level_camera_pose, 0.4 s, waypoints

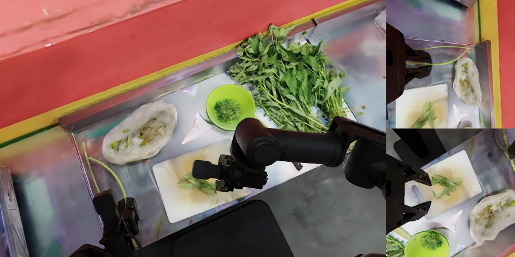R 93 905 104, -17 98 14, 14 -12 98, 54. L -210 890 9, -17 87 46, 94 0 33, 7. Camera 970, 1 96 27, 100 -1 0
R523726276483598514514488598054 L448723252483587546594500533007

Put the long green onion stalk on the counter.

R518728269486599508525495597054 L448732251484588546594500534003
